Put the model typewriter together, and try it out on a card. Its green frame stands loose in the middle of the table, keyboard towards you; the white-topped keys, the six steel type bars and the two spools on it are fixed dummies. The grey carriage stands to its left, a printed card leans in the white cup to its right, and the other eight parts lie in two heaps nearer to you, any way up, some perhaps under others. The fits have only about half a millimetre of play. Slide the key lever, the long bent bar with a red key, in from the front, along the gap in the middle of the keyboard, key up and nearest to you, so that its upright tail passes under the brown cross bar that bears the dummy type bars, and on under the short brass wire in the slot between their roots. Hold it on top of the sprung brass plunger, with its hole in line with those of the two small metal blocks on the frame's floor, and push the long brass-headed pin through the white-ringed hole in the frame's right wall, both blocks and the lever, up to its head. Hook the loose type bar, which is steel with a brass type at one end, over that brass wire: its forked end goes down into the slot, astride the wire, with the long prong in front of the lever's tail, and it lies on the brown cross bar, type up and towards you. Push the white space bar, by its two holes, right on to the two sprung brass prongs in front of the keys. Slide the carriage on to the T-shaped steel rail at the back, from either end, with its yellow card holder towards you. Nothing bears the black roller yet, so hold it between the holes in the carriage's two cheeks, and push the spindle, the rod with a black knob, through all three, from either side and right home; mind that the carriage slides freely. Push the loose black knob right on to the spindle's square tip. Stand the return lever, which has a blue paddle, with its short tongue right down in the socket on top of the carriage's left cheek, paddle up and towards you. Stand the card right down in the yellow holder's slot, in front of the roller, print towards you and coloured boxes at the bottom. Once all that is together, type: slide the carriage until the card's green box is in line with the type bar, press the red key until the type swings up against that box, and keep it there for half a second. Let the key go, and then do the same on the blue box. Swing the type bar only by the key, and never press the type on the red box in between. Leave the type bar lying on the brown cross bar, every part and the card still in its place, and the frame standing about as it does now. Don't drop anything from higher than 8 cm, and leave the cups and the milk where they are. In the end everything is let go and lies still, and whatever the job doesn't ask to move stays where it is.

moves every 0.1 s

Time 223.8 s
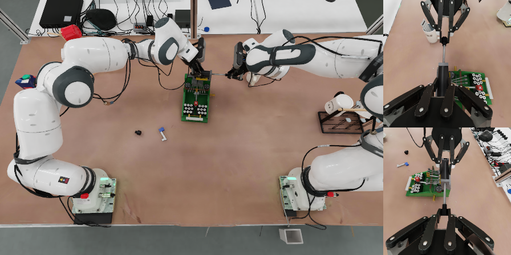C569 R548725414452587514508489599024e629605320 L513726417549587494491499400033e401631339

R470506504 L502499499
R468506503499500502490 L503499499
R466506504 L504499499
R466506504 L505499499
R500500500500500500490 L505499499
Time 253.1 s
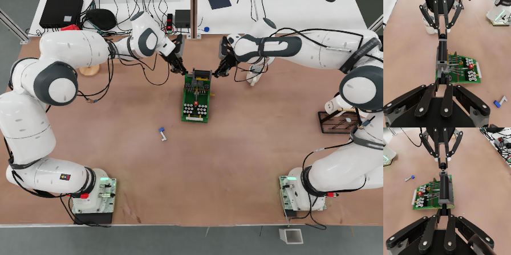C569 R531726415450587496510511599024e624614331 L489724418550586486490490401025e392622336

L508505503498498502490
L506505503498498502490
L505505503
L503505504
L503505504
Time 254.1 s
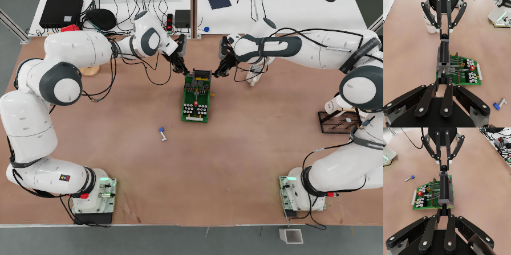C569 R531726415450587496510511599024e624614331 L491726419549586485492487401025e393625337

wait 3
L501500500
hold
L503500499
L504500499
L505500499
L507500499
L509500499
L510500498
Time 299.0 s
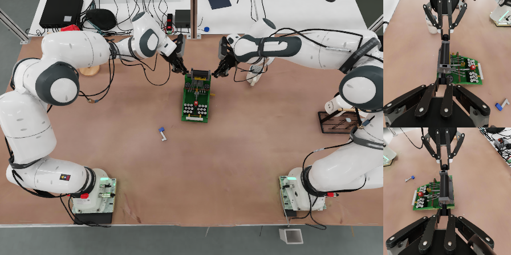C569 R530726415450586496510511599024e624614331 L489725419550586488493490401025e392623336

R504500501 L478503501
R504500501 L482503499
R504500501 L485503498
R504500501 L488503498
R504500501 L489502498
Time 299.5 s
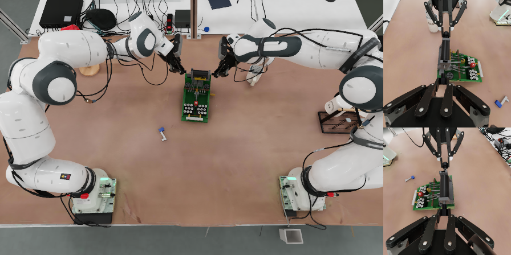C569 R530726415450586496510510599024e624614331 L486725420550586488493490401025e391622336

R504500501 L491502499
R504500501 L493501499
R504500501 L495501500
R504500501 L498501500
R504500501
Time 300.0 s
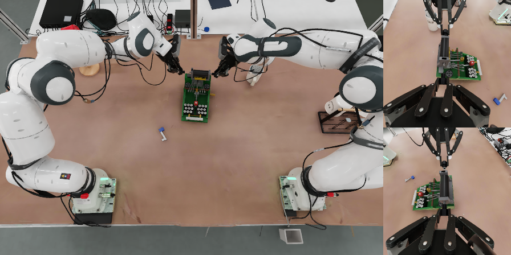C569 R530726415450586496510510599024e624614331 L484726419549586487493489401025e390622336

R503500500
R503500500
R503500500
R503500500
R502500500
R502500499
R502500499
R502500499
R502500499
R502500499
R502500499
R502500499
R502500499
R502500499
R502500499
R502500499
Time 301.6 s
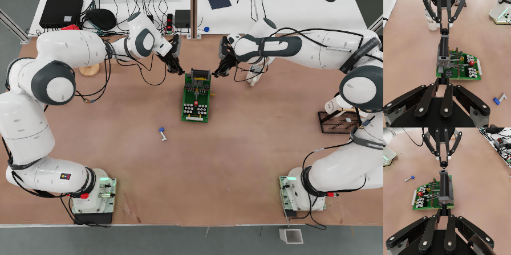C569 R531726415450586496510510599024e624614331 L484726419549586487493489401025e390622336

hold
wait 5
R500500500499499501490 L500500500502500499490
R500500499497499501490 L500500500504500499490
R500500500493500501490 L499500500508500498490
R498500500490500502490 L499501498512500498490
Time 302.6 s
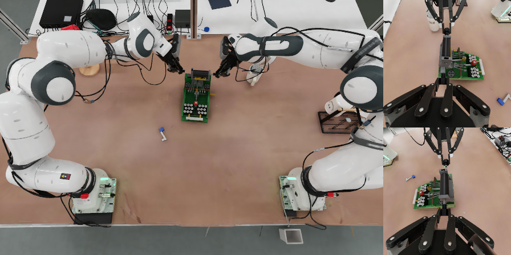C569 R532726415450587495510512599024e624614331 L484726421549587490492493401025e390622336

R496500501486500503490 L498500495516500498490
R493500501483501504490 L496499492518500498490
R490500502481501504490 L494498490519500498490
R489500503480501505490 L492497489518500498490
R488500503480501504490 L492497489514499498490
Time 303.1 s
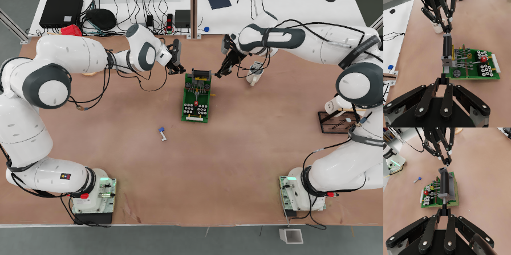C569 R534725414450584480511529595024e625618335 L485727422550586512491519402025e390617331

R488500504479501504490 L491497490511499498490
R488500504481501504490 L492497491506499498490
R488500504483501504490 L492497493503499498490
R488500504488501503490 L493497494
R488500504491501503490 L494497495
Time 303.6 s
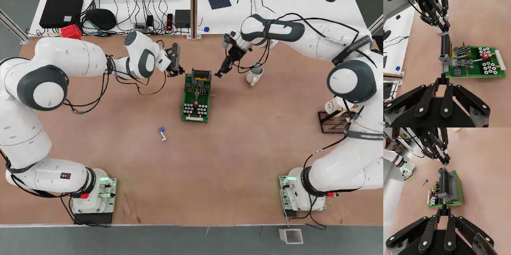C569 R534725414449579465510546588024e625625342 L484727421551584518490526404025e389615329

R488500504494501502490 L496497494
R488500504496501502490 L497497494
R488501504496501502490 L497497494
R488501504497501502490 L497498495
R488501504497501502490 L498498497
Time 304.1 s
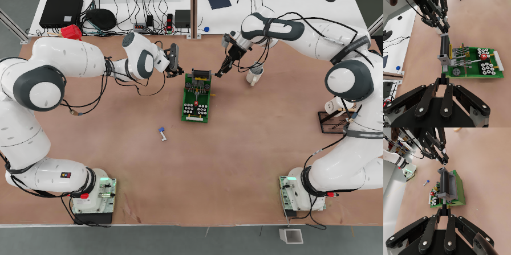C569 R534725414448577463510549587024e625627343 L483726420552584518492526404025e388614329

R488501504 L499499499
R489500504
R493500504
R498500503 L501501502
R502500503 L501501502
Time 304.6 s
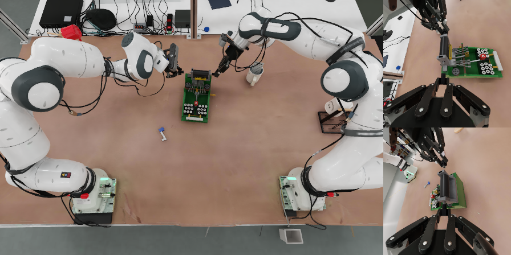C569 R531725414447576461510550586024e624630345 L483726420552584518492526404025e388613328

R503500502 L501501502
R503500502 L501501502
R503500502 L501501502
R503500502 L501501502
R503500502 L501501502
R503500502 L501501502
R503500502 L501501502
R503500502 L501501502
R503500502 L501501502
R503500502 L501501502
R502500502 L501501502
R502500502 L501501501
R502500502 L501501501
R502500501 L501502501
R502500501 L501502501
R502500501
R502500501
R502500501
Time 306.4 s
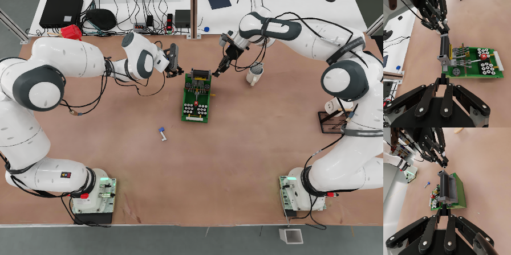C569 R531725415447576461510551586024e624630345 L483726420552583518492526404025e388614329

R502500501
R502500501
R502500501 L502499499
R502500501 L504499498
R502500501 L507499498
R502500501 L509500498
R502500501 L510500498
R502500501 L510501499
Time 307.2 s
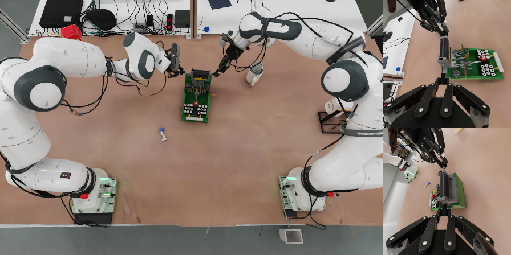C569 R531725415447576461510551586024e624630345 L485726420552583518491526404025e389614329

R502500501 L510501499
R502500501 L510501500
R502500501 L510501500
R502500501 L510501500
R502500501 L509501500
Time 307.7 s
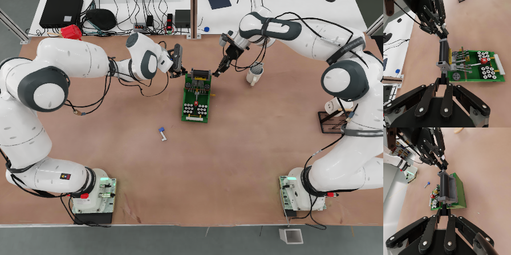C569 R531725415447576461510551586024e624630345 L488726419553583518491527404025e391615329

R502500501 L509501500
R502500501 L508501500
R502500501 L507501500
L506501500
L505501500
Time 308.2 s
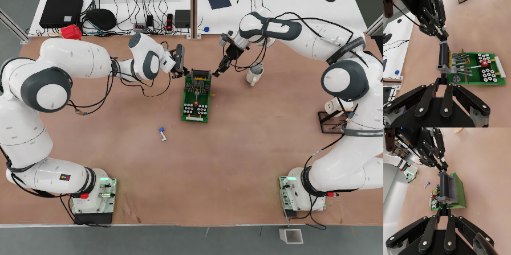C569 R531725415447576461510551586024e624630345 L491726419553583518491526404025e392615329

L503501500
L502501501
hold
hold
hold
hold
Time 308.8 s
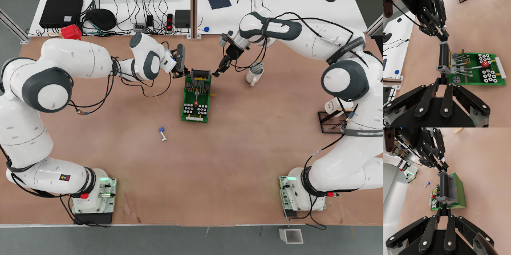C569 R531725415447576461510551586024e624630345 L491726419553583518492526404025e393616329

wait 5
L500500500
hold
L501500500
L502500500
L503500500
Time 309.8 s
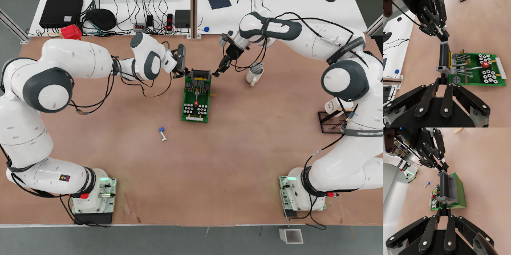C569 R531725415447576461510551586024e624630345 L492726419552584518492526404025e393616329

L505500499
L506500499
L507500499
L507500499
L507500499
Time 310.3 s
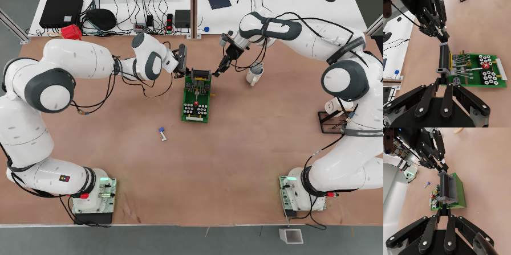C569 R531725415447575461510551586024e624630345 L493726419552584519492526404025e394616329

L508500499
L509500499
L510500498
L511500498
L500500500
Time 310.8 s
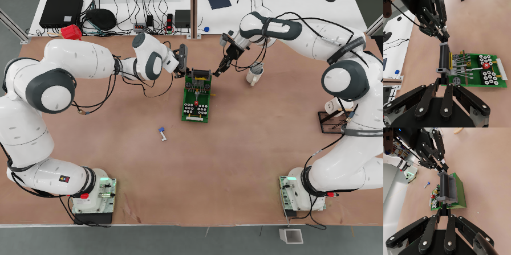C569 R531725415447575462510551586024e625630345 L493726419551584519492526404025e395616329

L500500500500500500490
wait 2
L501500500
hold
L503500500
L505500499499500499490
L507500499
L508500499
L510500499
L511500499
L512500499
L513500499
L514500498
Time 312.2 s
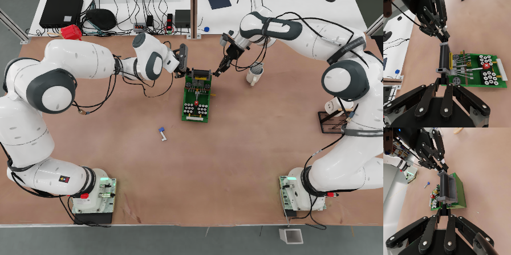C569 R531725415447575462510551586024e625630345 L493726420551584519493526404025e395616329

L514500498
L514500498
L514500498
L513500498
L513500498
L513500498
L513500498
L513500498
L513500498
L513500498
L513500498
L513500498
L512500498
L511500499498502499490
L510500499
L511500499
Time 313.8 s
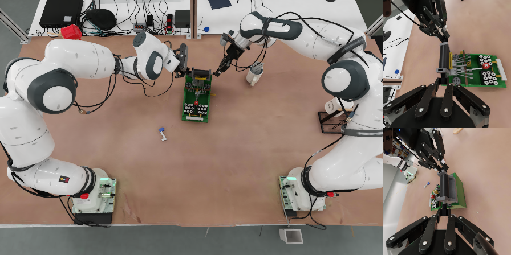C569 R532725415447575462510551586024e625630345 L493726420551584518493526404025e395616329

L511500499
L513500499
L514500499
L515500499
L517500499
L518500498
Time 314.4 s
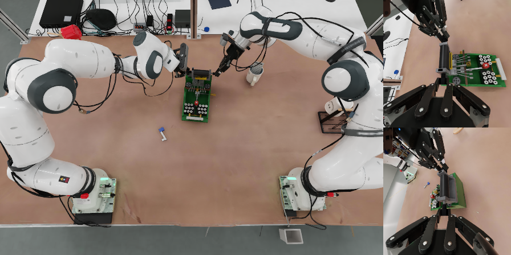C569 R532725415447575462510551586024e625630345 L494726420550585518492525404025e395616329

L518500498
L518500498
R499500498 L518500498
R498500498 L518500497
R498500498 L517500497
R498500498 L517500497
R498500498 L517500497
R498500498 L517500497
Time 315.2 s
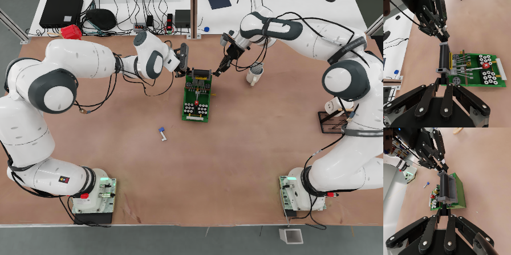C569 R532725415447576463511550586024e625629345 L494726420550585518492525404025e395617329

R498500498 L517500497
R498500498 L517500497
R498500498 L517500497
R498500498 L517500497
R498500498 L517500497
R498500498 L517500497
R499500498 L517500497
R499500498 L517500497
R499500498 L517500497
R499500498 L517500497
R499500498 L516500497
R499500498 L516500498
R499500498 L514500498
R499500498 L512500498
R499500498 L511500499
R499500498 L509500499
R499500498 L510500499
R499500498 L511500499
R499500498 L512499499
R499500498 L514499499
R499500498 L515500499
R499500498 L516500498
R499500498 L518500498
R499500498 L519499498
R499500498 L520499498
R499500498 L521500498
R499500498 L521500498
R499500498 L521499498500501497490
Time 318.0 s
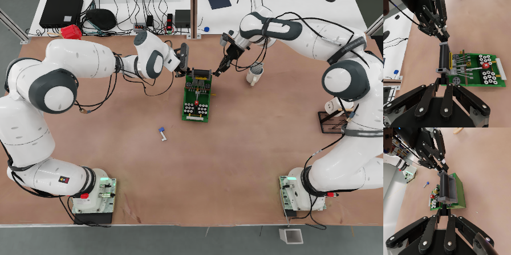C569 R532725415447576463510549586024e625629345 L494726420550585518492525404025e396617329

R499500498 L521500498500501497490
R499500498 L521499498500501497490
R499500498 L521499498500501497490
R499500498 L521499498500501497490
R499500498 L521499498500501497490
R499500498 L521499498500501497490
R499500498 L521499498500501497490
R499500498 L521499498500501497490
R499500498 L521499498500501497490
R499500498 L520499498500501497490
R499500498 L518499498500501497490
R499500498 L516499498500501497490
R499500498 L514499499500501497490
R499500498 L513499499500501497490
R499500498 L511499499500501497490
R499500498 L510499499500501497490
R499500498 L510499499500501497490
R499500498 L511499499500501497490
R499500498 L512499499500501497490
R499500498 L514499499500501497490
R499500498 L515499499500501497490
R499500498 L516499498500501497490
R499500498 L518499498500501497490
R499500498 L519499498500501497490
R499500498 L521499498500501497490
R499500498 L522499498500501497490
R499500498 L523499498500501497490
R499500498 L524499498500501497490
R499500498 L524499498500501497490
R499500498 L524499498500501497490
R499500498 L524499498499501497490
R499500498 L524499498499501497490
R499500498 L524499498499501497490
R499500498 L524499498500501497490
R499500498 L524499497500501497490
R499500498 L524499498500501497490
R499500498 L524499498500501497490
R498500498 L524499498500501497490
R498500498 L523499498500501497490
R498500498 L522499498500501497490
R498500498 L521499498500501497490
R498500498 L519499498500501497490
R498500498 L517499498500501497490
R498500498 L515499498500501497490
R498500498 L514499499500501497490
R498500498 L512499499500501497490
R498500498 L511499499500501497490
R498500498 L509499499500501497490
R498500498 L510499499500501497490
R498500498 L511499499500501497490
R498500498 L513499499500501497490
R498500498 L514499498500501497490
R498500498 L515499498500501497490
R498500498 L517499498500501497490
R498500498 L518499498500501497490
R498500498 L520499498500501497490
R498500498 L521499498500501497490
R498500498 L522499498500501497490
R498500498 L524499497500501497490
R498500498 L525499497500501497490
R498500498 L526499497500501497490
R498500498 L527499497500501497490
R498500498 L527499497500501497490
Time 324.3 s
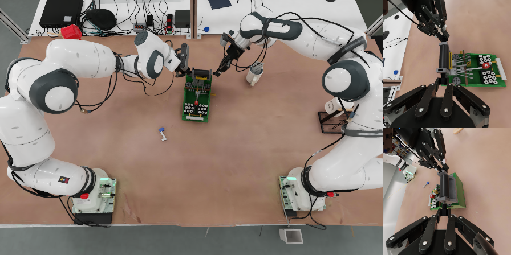C569 R532725415447576463510549586024e625629344 L494726420549585518491525404025e396617329

R498500498 L527499497499501497490
R498500498 L527499497499501497490
R498500498 L526499497499501496490
R498500498 L526499497500501496490
R498500498 L526499497500501496490
R498500498 L526499497500501496490
R498500498 L526499497500501496490
R498500498 L526499497500501496490
R498500498 L526499497500501496490
R498500498 L526499497500501496490
R498500498 L525499497500501496490
R498500498 L523499497500501496490
R498500498 L521499497500501496490
R498500498 L520499498500501496490
R498500498 L518499498500501496490
R498500498 L516499498500501496490
R498500498 L514499498500501496490
R498500498 L513499498500501496490
R498500498 L511499499500501496490
R498500498 L510499499500501496490
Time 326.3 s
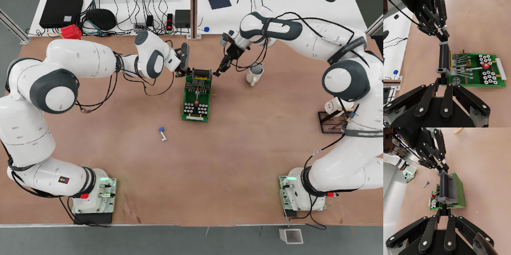C569 R532725415447576463510549586024e625629344 L494726420549585517491525404025e396617329

R498500498 L510499499500501496490
R498500498 L511499499500501496490
R498500498 L512499498500501497490
R498500498 L513499498500501497490
R498500498 L515499498500501497490
R498500498 L516499498500501497490
R498500498 L518499498500501497490
R498500498 L519499498500501497490
R498500498 L520499497500501497490
R498500498 L522499497500501497490
R498500498 L523499497500501497490
R498500498 L525499497500501497490
R498500498 L526499497500501497490
R498500498 L527499497500501497490
R498500498 L529499496500501497490
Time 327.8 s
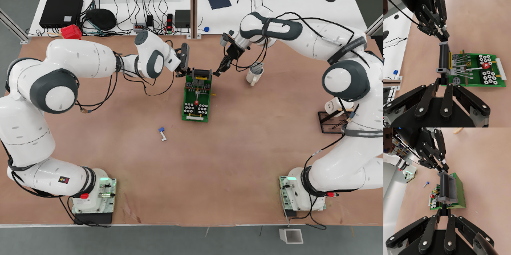C569 R532725416447576463510549587024e625629344 L494726420549585518491525404025e396617330

R497500498 L529499496500501497490
R497500498 L530499496500501496490
R497500498 L529499496500501496490
R497500498 L529499496500501496490
R496500498 L529499496500501496490
R496500498 L529499496500501496490
R496500498 L529499496500501496490
R496500498 L529499496500501496490
R496500498 L529499496500501496490
R496500498 L529499496500501496490
R496500498 L529499496500501496490
R496500498 L529499496500501496490
R496500498 L528499496500501496490
R496500498 L528499496500501496490
R496500498 L527499496500501496490
R496500498 L526499496500501496490
R496500498 L525499496500501496490
R496500498 L524499496500501496490
R496500498 L523499497500501496490
R496500498 L522499497500501496490
R496500498 L521499497500501496490
R496500498 L520499497500501496490
R496500498 L519499497500501496490
R496500498 L518499497500501496490
R496500498 L517499497500501496490
R496500498 L516499497500501496490
R496500498 L515499497500501496490
R496500498 L514499498500501496490
R496500498 L513499498500501496490
R496500498 L512499498500501496490
R496500498 L511499498500501496490
R496500498 L510499498500501496490
R496500498 L509499498500501496490
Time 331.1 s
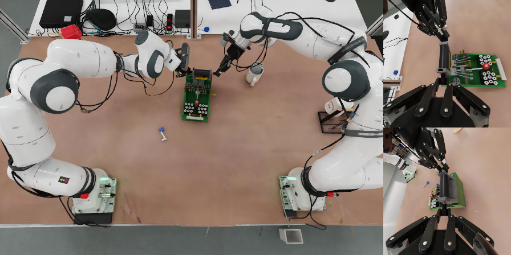C569 R532725416447576463510549587024e625629344 L495726420549585518491525404025e396617330

R496500498 L508499498500501496490
R496500498 L507499498500501497490
R496500498 L506499499500501497490
R496500498 L505499499500502497490
R496500498 L504499499500502497490
R496500498 L503499499500502497490
R496500498 L502499499500502497490
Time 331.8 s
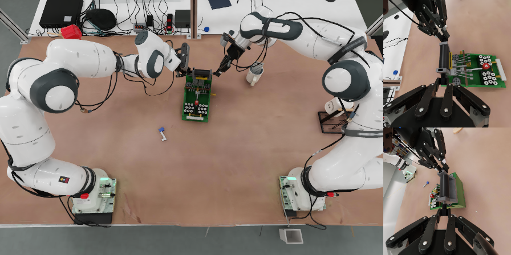C569 R532725416447576463510549587024e625629344 L495726420550585517491525403025e396617330

R496500498 L502499499500502497490
R496500498 L501499499500501497490
R496500498 L503499499500501497490
R496500498 L504499499
R496500498 L506499499
R496500498 L508499498
R496500498 L509499498
R496500498 L511499498
R496500498 L512499498
R496500498 L514499498
R496500498 L515499498
R496500498 L516499497
R496500498 L518499497
R496500498 L519499497
R496500498 L521499497
R496500498 L522499497
R496500498 L523499497
R496500498 L525499496
R496500498 L526499496
R496500498 L527499496
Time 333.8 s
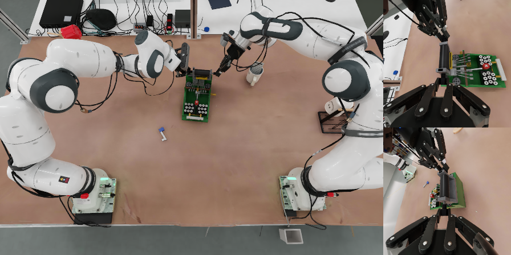C569 R532725416447577463510549587024e625629344 L495726420550585517491525404025e396617330

R496500498 L529499496500501497490
R495500498 L530499495500501497490
R495500498 L531499495500501497490
R495500497 L532499495500501497490
R494500497 L531499494499501497490
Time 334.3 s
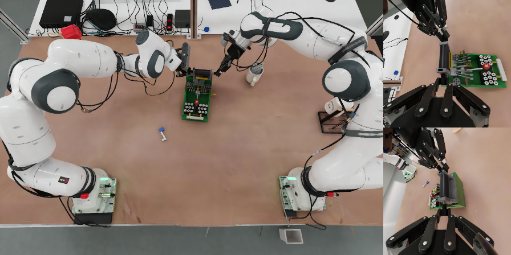C569 R533725416447577463511549587024e625629344 L495726421549585518491525404025e396618330

R494500497 L531499494499501496490
R494500497 L531499494499501496490
R494500497 L531499494499501496490
R494500497 L531499494499501496490
R494500497 L531499494499501496490
R493500497 L531499494499501496490
R493500497 L531499494499501496490
R493500497 L531499494499501496490
R493500497 L531499494499501496490
R493500497 L530499494499501496490
R493500497 L530499494499501496490
R493500497 L529499494499501496490
R493500497 L528499494499501496490
R493500497 L527499494499502496490
R493500497 L526499495499502496490
R493500497 L525499495499502496490
R493500497 L524499495499502496490
R493500497 L523499495499502496490
R493500497 L522499495499502496490
R493500497 L521499495499502496490
R493500497 L520499496499502496490
R493500497 L519499496499502496490
R493500497 L518499496499502496490
R493500497 L517500496499502496490
R493500497 L516500496499502496490
R493500497 L515500496499502496490
R493500497 L514500497499502496490
R493500497 L513500497499502496490
R493500497 L512500497499502496490
R493500497 L511500497500502496490
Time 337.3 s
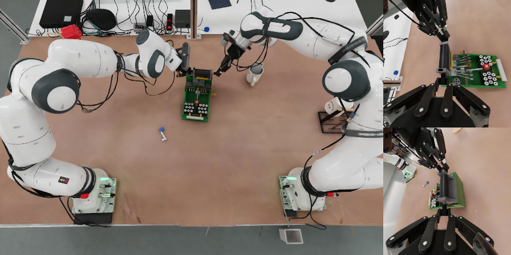C569 R533725416448577463511549587024e625629344 L495726421549585518491525404025e396618330

R493500497 L510500497500502496490
R493500497 L509500498500502497490
R493500497 L508500498500502497490
R493500497 L507500498500502497490
R493500497 L506500498500502497490
R493500497 L505500498500502497490
R493500497 L504500498500502497490
R493500497 L503500498500502497490
R493500497 L502500499500502497490
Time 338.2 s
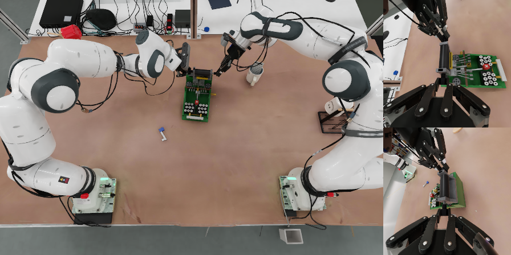C569 R533725416448577463511549587024e625629344 L495726421550585517491525404025e396618330

R493500497 L501500499500502497490
R493500497 L501500499500502497490
R494500497 L501499498500502497490
R494500497 L502499498500502497490
R494500497 L502498498500501497490
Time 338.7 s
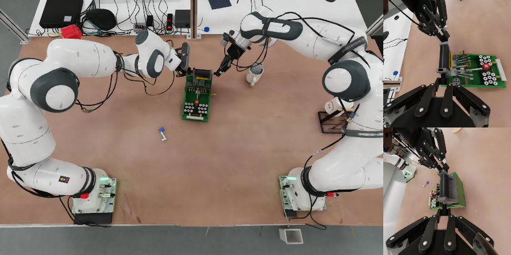C569 R533725416448577463510549587024e625629344 L495726421550585517491525404025e396618331

R494500497 L502498498
R494500497 L503498498
R494500497 L503498498
R494500497 L504498498
R494500497 L505499498
R494500497 L506499498
R494500497 L507499498
R494500497 L509499497
R494500497 L511499497
R494500497 L512499497
R494500497 L513499497
R494500497 L515499497
R494500497 L516499497
R494500497 L518499497
R494500497 L519499496
R494500497 L520499496
R494500498 L522499496
R494500497 L523499496
R494500498 L525499496
R494500497 L526499495
R494500497 L527499495
R494500497 L528499495500501497490
R494500497 L529499494500501497490
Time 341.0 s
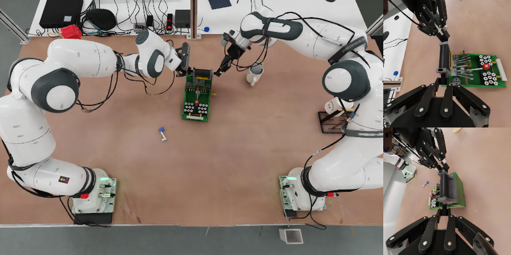C569 R533725416448577463511549587024e625629344 L495726421550585517491525404025e396618330

R493500497 L531499494500501497490
R493500497 L532499494499501497490
R493500497 L531499493499501497490
R493500496 L531499493499501497490
R492500496 L531499493499501496490
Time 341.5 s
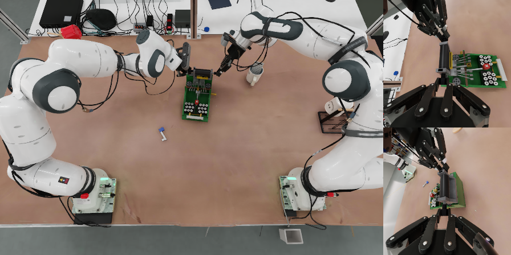C569 R533725416448577463511549587024e625629344 L496726421549585517491525404025e397618330

R492500496 L531499493499501496490
R492500496 L531499493499501496490
R492500496 L531499493499501496490
R492500496 L531499493499501496490
R492500496 L530499493499501496490
R492500496 L532499493499501496490
R492500496 L533499493499501496490
R492500496 L533499493499501496490
R492500496 L533499493499501496490
R492500496 L533499493499501496490
R492500496 L533499493499501496490
R492500496 L533499493499501496490
R492500497 L533499493500501496490
R492500496 L533499493500501496490
R492500496 L533499493499501496490
R492500497 L533499493499501496490
R492500497 L532499493499501496490
R491500497 L532499493499501496490
R491500497 L531499493499501496490
R491500497 L530500493499501496490
R491500497 L529500493499502496490
R491500497 L529500493499502496490
R491500497 L528500494499502496490
R491500497 L527500494499502496490
R491500497 L526500494499502496490
R491500497 L525500494499502496490
R491500497 L524500494499502496490
R491500497 L523500494499502496490
R491500497 L522500495499502496490
R491500497 L521500495499502496490
R491500497 L520500495499502496490
R492500497 L519500495499502496490
R492500497 L518500495499502496490
R492500497 L517500495499502496490
R491500497 L516500496499502496490
R492500497 L515500496499502496490
R492500497 L514500496499502496490
R492500497 L513500496499502496490
R492500497 L500500500500500500490
R492500497
R491500497
R492500497
R492500497
R492500497 L499500500
R492500497 L498500500500501498490
R492500497 L496500500
R492500497 L495500501500502497490
R492500497 L494500501500502496490
R492500497 L495500501500502496490
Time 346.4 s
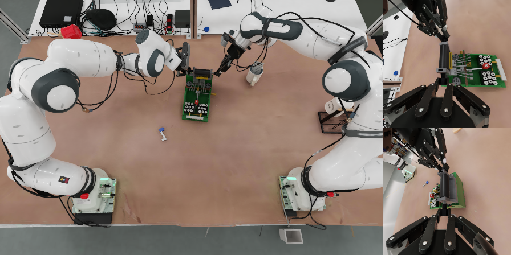C569 R533725416448577464511548587024e624629344 L495726421550585517490525404025e396618331

R494500497 L496500501500501497490
R496500496 L498500501500501497490
R497500497
R497500497
R497499497
R497499497
R497499497
R497499497
R497499497
R497499497 L499500500
R497499497 L499499500
R497499497
R497499497 L500499499
R497499497
R497499497
R497499497
R497499497
R497499497
R497499497
R497499497
R497499497
R497499497 L499499499
R497499497 L498499500
R498499497 L496499500
R498499497 L494499500
R498499498 L490499500
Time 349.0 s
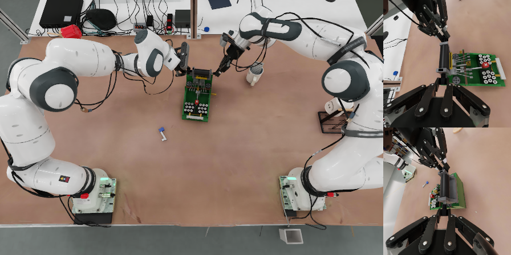C569 R532726416448577464510548587024e624629344 L494726421550585516490525404025e395618331

R498499498 L487499501
R498499498 L483499502
R498499498 L480499502
R499499498 L477499502
R499499498 L475499503
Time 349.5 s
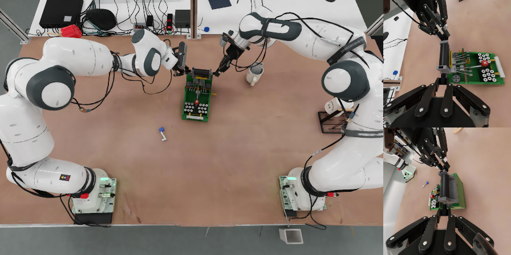C569 R532725416447577464510548587024e624629344 L492726422551584516490524404025e393618332

R499500498 L475498502
R499500498 L477498500
R499500498 L487495495
R499500498 L494494491
R499500498 L498493489
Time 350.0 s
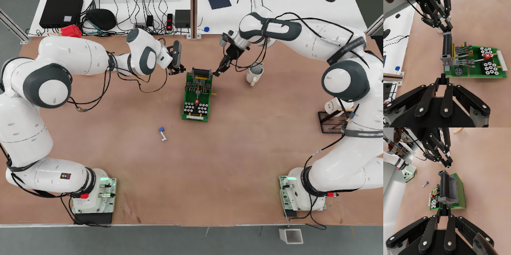C569 R531725416447577464510548587024e624629344 L486728425551585517491525404025e390618332

R499500498 L498493489
R499499498 L497493490
R499499498 L496493491
R499499498 L496493491
R499499498 L495494493
